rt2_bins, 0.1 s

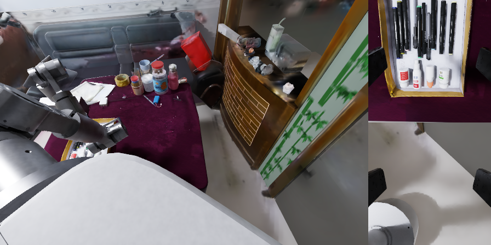R 361 -370 52, 43 1 -90, -2 -100 -1, 94. L 228 807 209, 13 14 -98, 64 -77 -2, 94. Base. Head 34 49. Camera 50 36 870, 54 38 -75, 57 -82 -1

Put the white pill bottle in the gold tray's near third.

0 128 128 128 128 128 128 1 130 136 142 130 124 128 0 128 128 128 128 128
